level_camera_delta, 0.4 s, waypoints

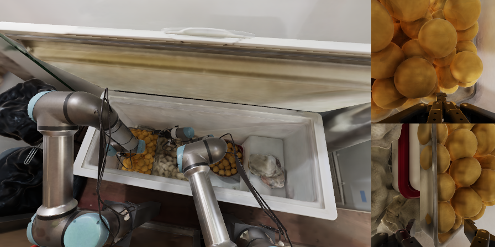R -308 1195 398, -86 49 13, -49 -87 -1, 77. L -520 1158 240, -21 92 -34, -16 -38 -91, 1. Camera 1456, -6 92 38, 100 7 0

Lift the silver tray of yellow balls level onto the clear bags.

R486508502500499501460 L509507496500502500499
